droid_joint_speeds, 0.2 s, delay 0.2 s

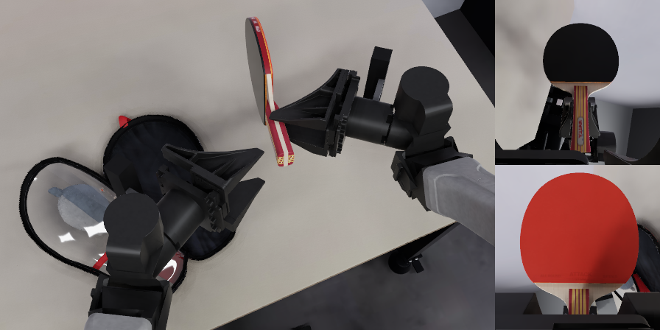R joints -3 104 55 39 -55 92, 433 -112 203, 62 78 -11, -22 3 -98, 25. L joints -25 98 53 34 29 -94, 373 -58 214, 57 -80 -17, 24 -4 97, 63. Camera 137 37 841, 37 -13 -92, -33 -94 0

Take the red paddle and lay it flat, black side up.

[0.00, 0.00, 0.00, 0.00, 0.00, 0.00, 1.00, -0.14, 0.23, 0.24, 0.05, -0.16, -0.02, 0.14]
